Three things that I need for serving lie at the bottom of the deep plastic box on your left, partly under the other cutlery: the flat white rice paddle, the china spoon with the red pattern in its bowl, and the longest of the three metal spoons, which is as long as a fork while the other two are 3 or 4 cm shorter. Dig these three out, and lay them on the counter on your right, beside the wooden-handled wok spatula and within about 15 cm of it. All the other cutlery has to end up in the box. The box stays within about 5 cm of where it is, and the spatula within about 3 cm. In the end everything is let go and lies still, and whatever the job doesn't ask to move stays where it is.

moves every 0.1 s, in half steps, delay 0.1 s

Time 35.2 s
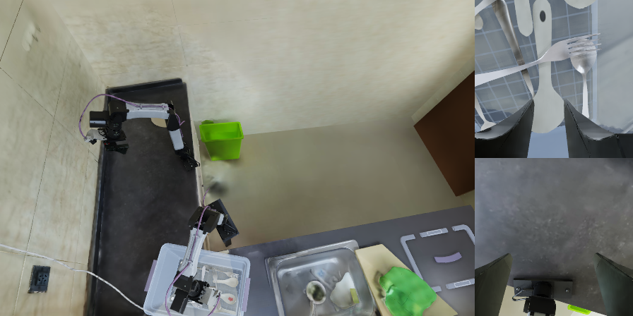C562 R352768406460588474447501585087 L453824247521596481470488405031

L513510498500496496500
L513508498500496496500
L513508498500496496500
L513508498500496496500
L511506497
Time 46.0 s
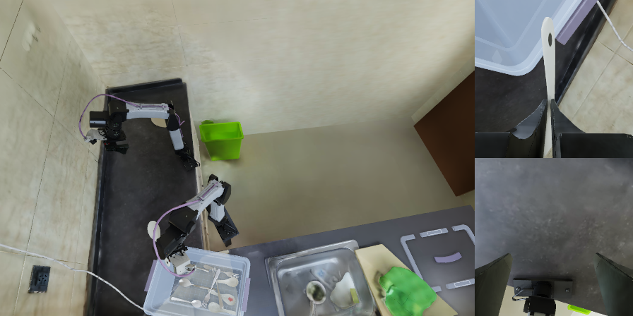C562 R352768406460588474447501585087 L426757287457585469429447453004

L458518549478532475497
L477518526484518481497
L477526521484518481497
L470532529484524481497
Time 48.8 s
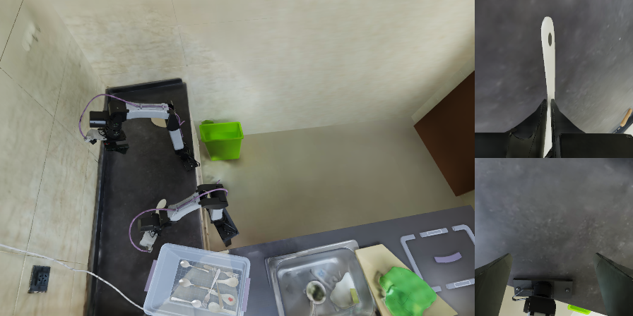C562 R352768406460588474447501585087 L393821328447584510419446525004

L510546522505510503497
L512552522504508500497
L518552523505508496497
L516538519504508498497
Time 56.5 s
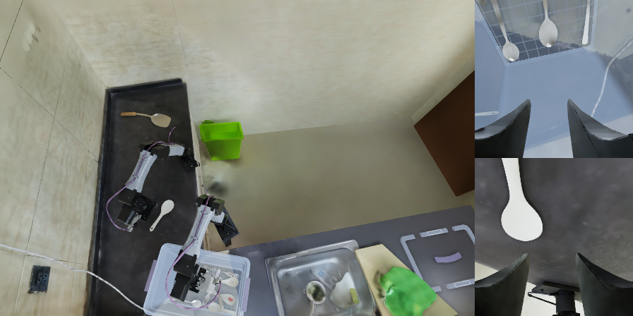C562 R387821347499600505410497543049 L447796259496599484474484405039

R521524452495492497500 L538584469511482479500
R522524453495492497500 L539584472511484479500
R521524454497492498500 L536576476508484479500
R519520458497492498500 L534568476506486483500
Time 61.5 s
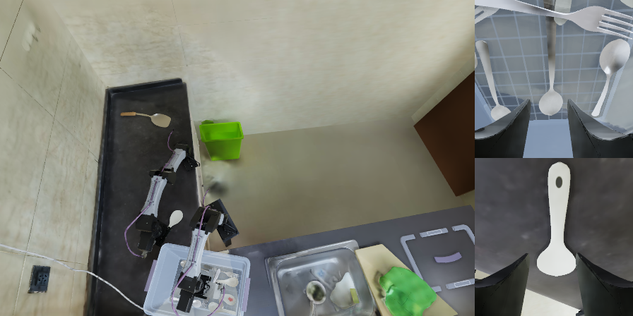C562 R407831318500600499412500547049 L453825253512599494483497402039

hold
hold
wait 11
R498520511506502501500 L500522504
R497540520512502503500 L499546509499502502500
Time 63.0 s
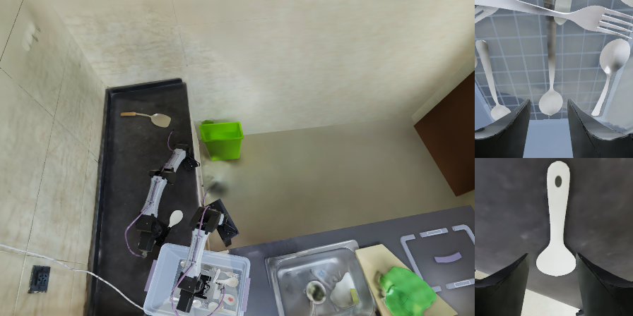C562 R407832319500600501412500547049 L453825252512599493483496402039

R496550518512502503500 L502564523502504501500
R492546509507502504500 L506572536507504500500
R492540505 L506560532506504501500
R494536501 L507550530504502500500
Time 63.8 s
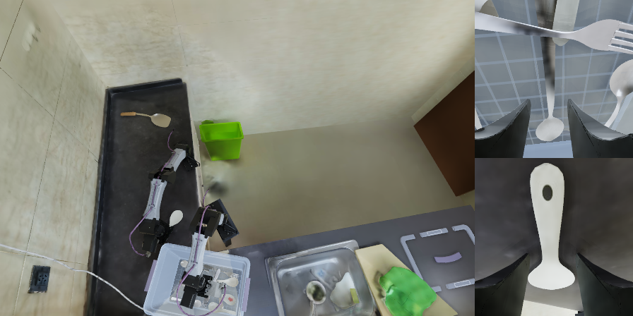C562 R407841323501600508412497548049 L453836253509599488482490402039

R492514490497502505460 L501506510503502499461
R494514491498502503460 L501506510503502499461
R490512496500500507469 L503506511503502499481
R489512498500500507480 L503506511503502499486
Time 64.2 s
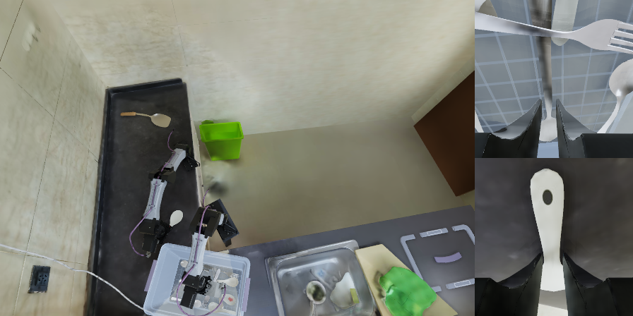C562 R408841322502600507412498548021 L453836253509599488482490402014

R488512497500500507480 L503506511503502499486
R488512497500500507480 L501506510503502499486
R489488495497500508490 L484490507503500511490
R490464494493500507490 L466474505502500523490
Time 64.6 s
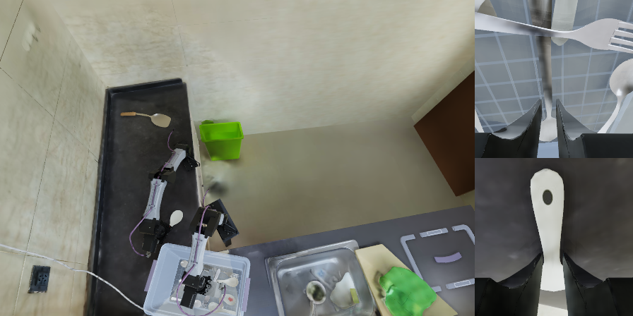C562 R408841322502600507412498548021 L453836253508599488481490402014

R487442490490500508490 L461462506505500534490
R488418485485500509490 L460452503504500543490
R489404476477500507490 L466444498503500544490
R493402474475500506490 L466442493500502542490
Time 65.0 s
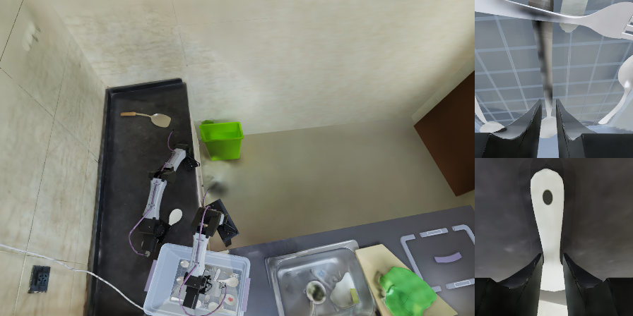C562 R407839323500600508412496548021 L450835254495600493484493402014

R496398476476500504490 L469442493498502537490
R495406474475500503490 L474450493496502528490
R497416475475500503490 L478452491495502523490
R498422480479500503490 L482454491495502520490
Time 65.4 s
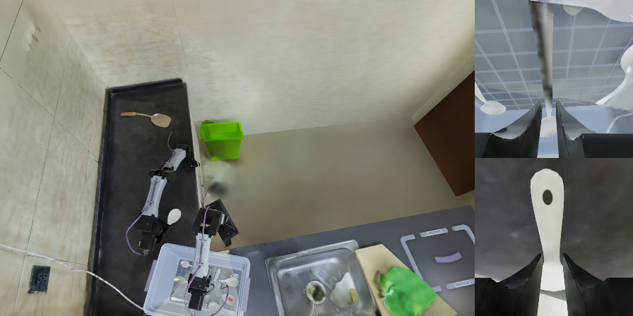C562 R407833322499600505412497548021 L447832255480598497485494401014

R498420480479500503490 L486456489495502520490
R497422479477500502490 L486458489494500517490
R496432483480500502490 L486458489494500517490
R498432487482500503490 L487458490494500517490
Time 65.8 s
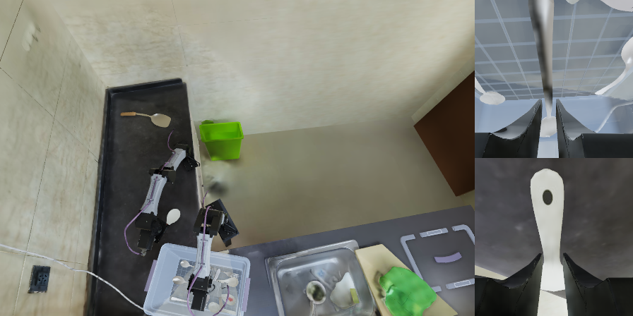C562 R407829321498600502412498548021 L446830255473596498486494401014

R501428484480500502490 L487458490494500517490
R498432485480500502490 L490462489494500513490
R498440485482500503490 L490464489494502510490
R500448488485500502490 L491466488493502507490
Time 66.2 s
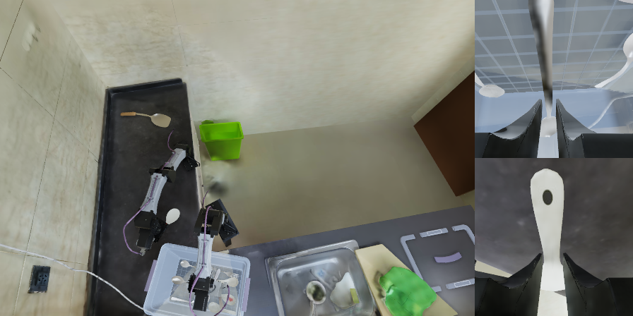C562 R406826320498600500412498548021 L445829255468595499486494401014

R498450487485500502490 L493470489492500505490
R498452487485500502490 L495472490493500503490
R498452487485500502490 L495476492493500503490
R499458490487500502490 L497480493493500503490
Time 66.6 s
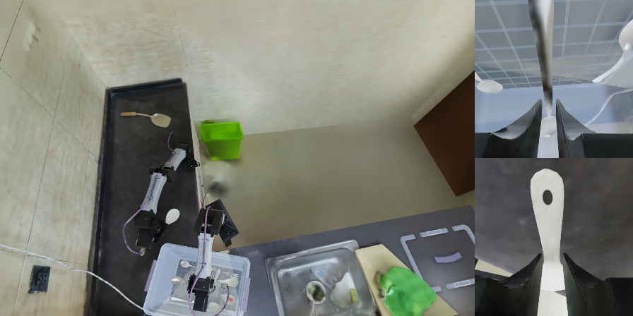C562 R406824320498600498412499548021 L445827254466594498486492401014

R499464494490500501490 L498488496
R500474496493500500490 L498496499
R501490498
hold
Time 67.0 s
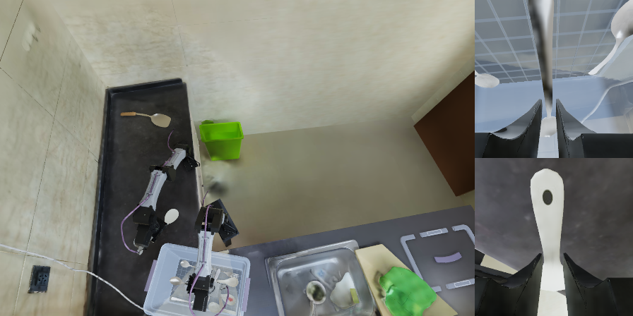C562 R406819318497600493412501548021 L444825254465594496486490402014

R501506503
R501506503
R502506504
R502506504
R502506504
R501506503
R501504503
hold
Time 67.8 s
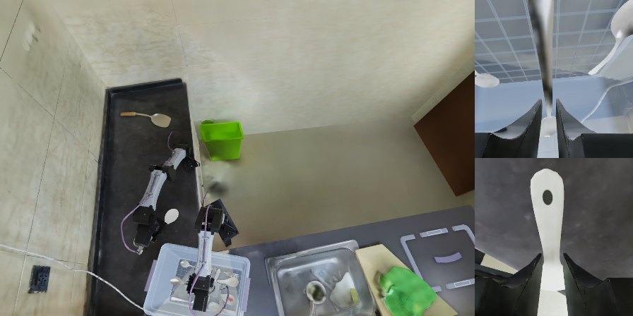C562 R406819319497600493412501548021 L444825254465594496486490402014

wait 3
R491502522501506498490 L501470503
R479502546503512499490 L502440504498500499490
R472494560502516497490 L503418495493500500490
R464482562499518497490 L506410490484502499490
R461486563499520497490 L509414496482504498490
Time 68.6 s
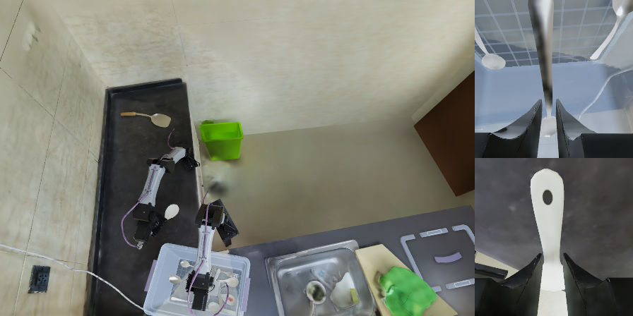C562 R404820327498600497415500552021 L445816255465594496486491401014

R465494561499518497490 L513420501482504496490
R467498560499520497490 L516418501482506496490
R466498562500520496490 L518416502480506495490
R467498560502518497490 L519420500480506495490
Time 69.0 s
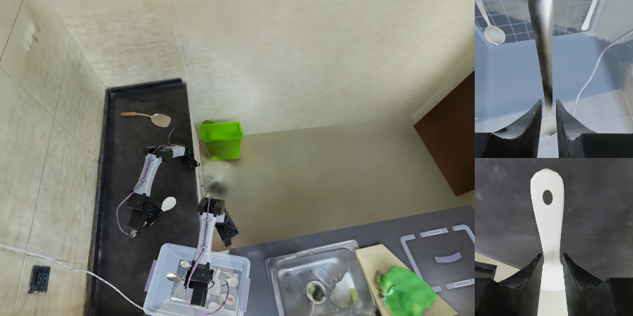C562 R398819338498600498420499560021 L446801257464593489484483403014

R467498557499518497490 L518420502479506492490
R469500558499518497490 L517420503479506492490
R470500559499518497490 L517424503482506491490
R467500560499520497490 L514424508480508490490
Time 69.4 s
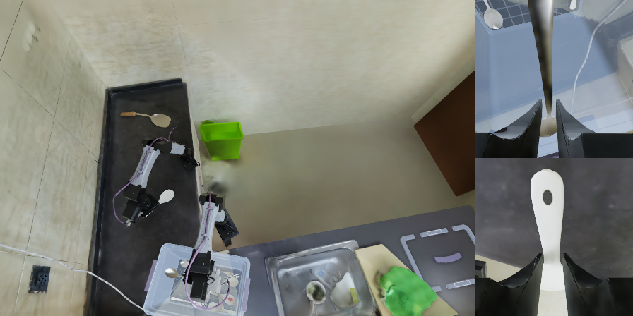C562 R393818349499600500426499568021 L447787259465592482481474405014

R467500560501520498490 L510424511479512489490
R469502558501518498490 L506426513479514489490
R465502561498518499490 L495428520477520488490
R464504565498518499490 L483432527475526487490
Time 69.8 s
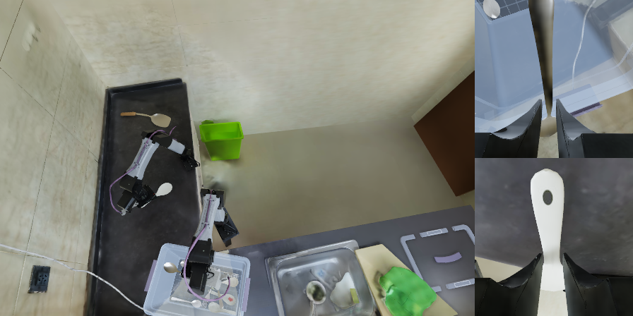C562 R388818359500600501434499575021 L448773262466591475475466409014

R467502560498516499490 L479446527478526486490
R466502562501514498490 L472456530479530485490
R463504567501514498490 L467466534480532483490
R469506558501512498490 L471476527483528485490
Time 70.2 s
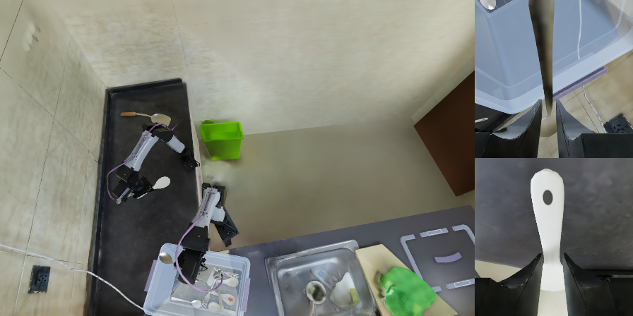C562 R383817370501600501443499582021 L443763269465589469461457419014

R468506563500512500490 L469484528484528483490
R466506566498512499490 L462488531483530482490
R467506560498512499490 L465494526484528483490
R466504562500512500490 L466496528484528483490
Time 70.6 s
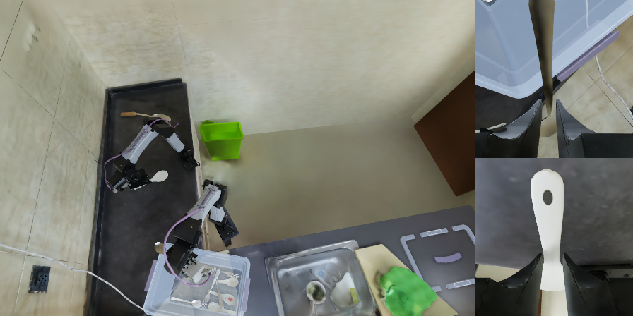C562 R378817381501600502453499588021 L436759275465588469445453431014

R467506564500512500490 L462498531484530481490
R470508559500510500490 L467500527484526483490
R468508563500510500490 L465504526484526483490
R465508568500510500490 L461508528486528482490
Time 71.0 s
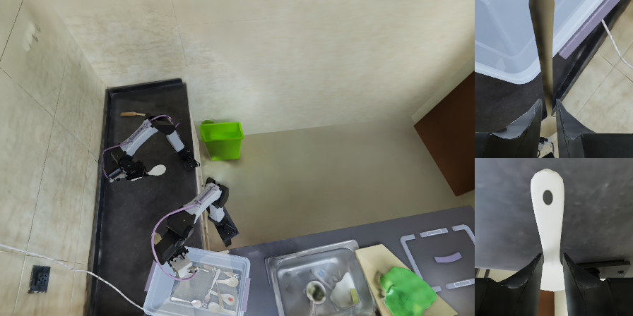C562 R373817392502600501462499592021 L428758282464588469432453444014

R469506561500510500490 L464506524484526483490
R468506563500510500490 L463510522486526482490
R467506569500510500490 L459514524484528481490
R468508563500510500490 L462516519487524483490
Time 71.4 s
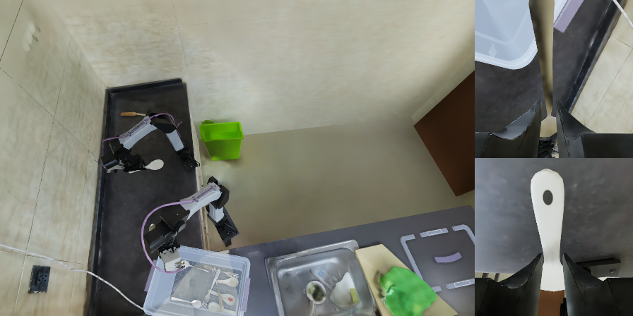C562 R367816403502600501472500596021 L421758291464588470420454463014

R469508565500510500490 L460524520489526479490
R467508569500510500490 L453528523488528478490
R470508564500508500490 L457528520489526479490
R467508564500508500490 L457532523488526478490
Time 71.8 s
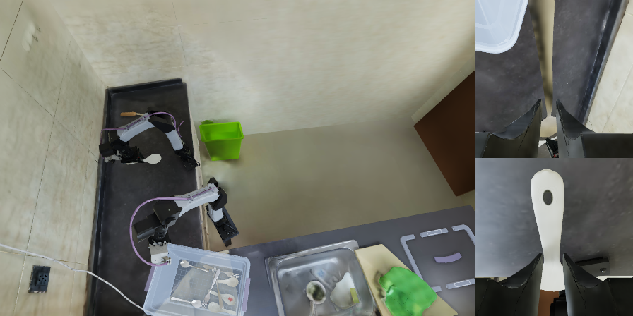C562 R363816413502600501481500598021 L414760297465589472412458476014

R463508567500510500490 L455534526488530478490
R463508559500510500490 L460532522488526481490
R456508562500510500490 L457538523489528479490
R449508567500510500490 L453544530489530479490
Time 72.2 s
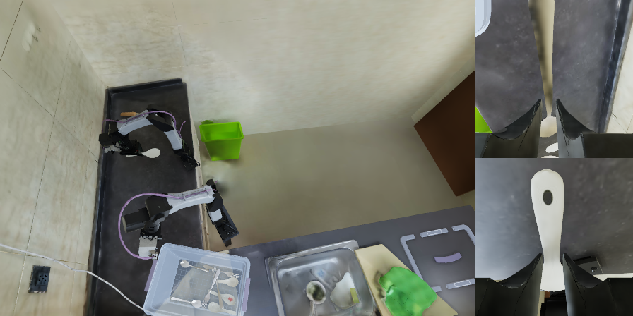C562 R360817424502600500490500599021 L408764304467591475407464492014

R450506561499508502490 L455544526491528480490
R453508560500508500490 L456556525491528480490
R452508562500508500490 L458568526492528479490
R454510563500508500490 L462576531493528477490
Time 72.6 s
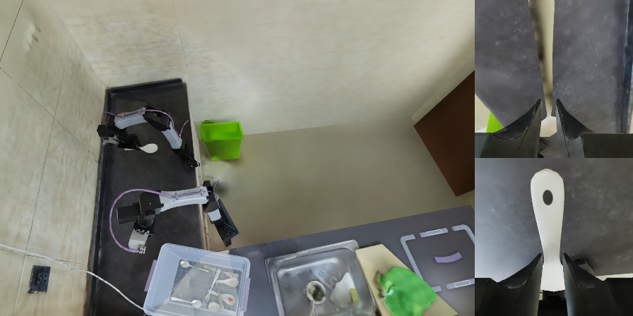C562 R354817434502600500498500600021 L402768311468592478405470509014

R457512565500508500490 L465588530494526475490
R456512567500508500490 L469594528494524475490
R455514569500510500490 L474594526494522475490
R455516569498508499490 L480600525496518476490
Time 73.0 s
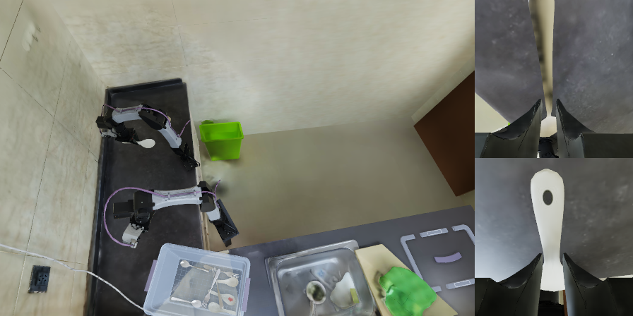C562 R349817444501600500506500600021 L397779318473595482405477522014

R457520570498508499490 L484604523498516477490
R459520566498506499490 L487604520498514477490
R461526567499506497490 L493606519498514477490
R459528566499504497490 L495608520499512478490
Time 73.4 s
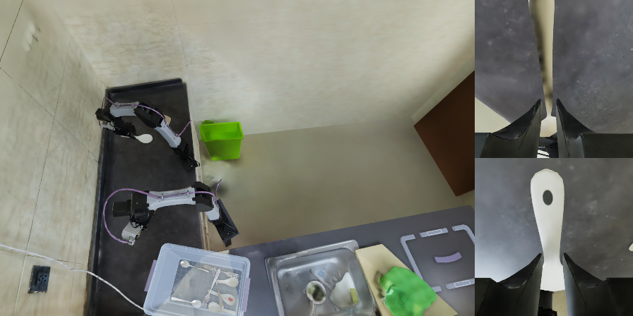C562 R343819455501600500514500599021 L394792323478596485406483530014

R462532566499504497490 L500606519499510478490
R464540565 L500608519499510478490
R467546564 L503610521501510479490
R468550563 L503608521501508479490
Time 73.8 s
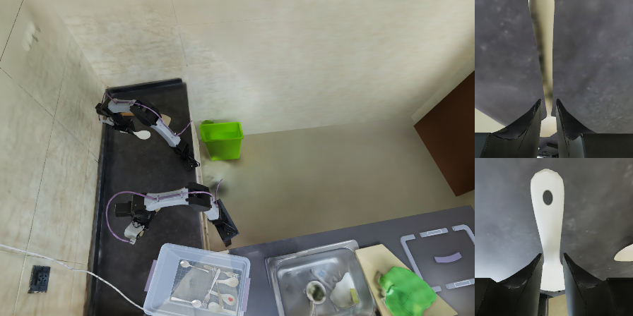C562 R338823464502600500518500598021 L393805326483598486407489534014

R467554557 L507608523502508478490
R466556554 L506610525504508479490
R470556548 L509608524504508479490
R478544536 L511580516502506482490
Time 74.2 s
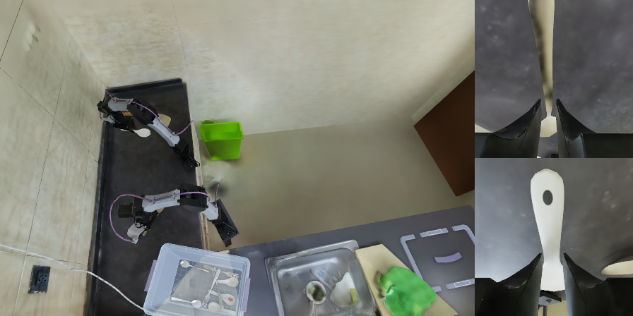C562 R335829472502600499518501598021 L393819329489599489407494537014

R484542525 L510570514502506485490
R484542518 L508566510500504488490
R488546516 L510570511500504488490
R497548512 L514568511500504486490
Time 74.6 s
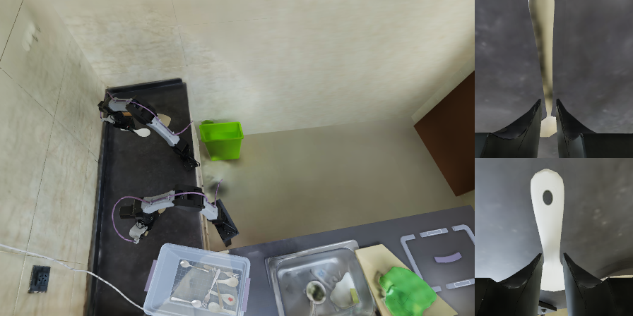C562 R332833474500600500517500599021 L392827330492599490408496538014

R504546509 L514554508500504488490
R507548507497500493490 L512548507500504488490
R508552505497500493490 L513546506499504490490
R511554505496500491490 L513550506499504490490
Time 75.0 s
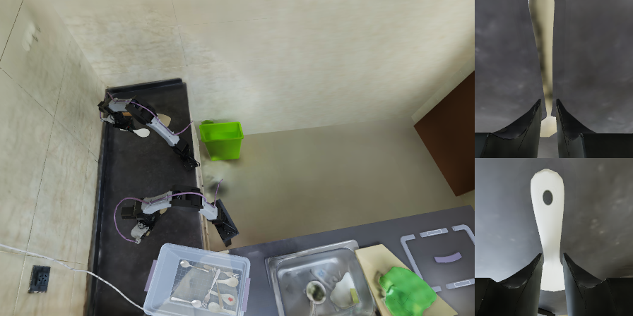C562 R331835475498600501517499599021 L392832331493599491408497539014

R512556503496500491490 L514550504499504490490
R511556505496500491490 L514550504500504488490
R512554503496500491490 L514548504498504487490
R512548503496500491490 L516542505497502489490
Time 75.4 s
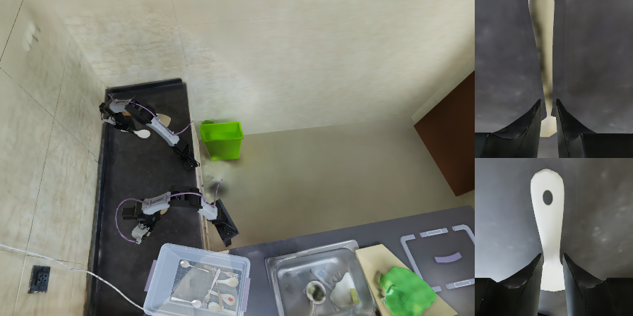C562 R331838475499600501517500599021 L392835331493599491408497539014

R512542503495500492490 L514536504499502490490
R510536504497500493490 L514532504498502492490
R510536504497500493490 L512532503498502492490
R510534504497500493490 L512530503498502492490
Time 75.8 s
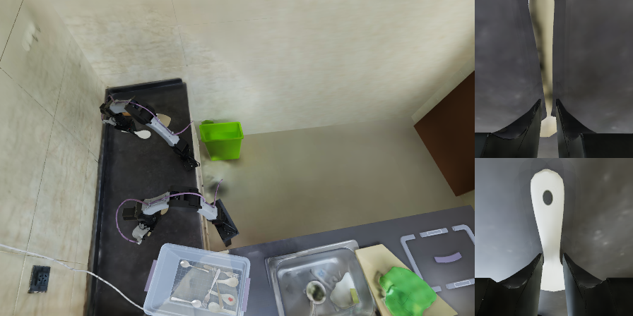C562 R331839475499600501517500599021 L392836331494599491408497539014

R511534505497500493490 L512530503498502492490
R510528504497498493490 L512524503498502492490
R508518503499498494490 L509516501499502494490
R502506501 L506510499
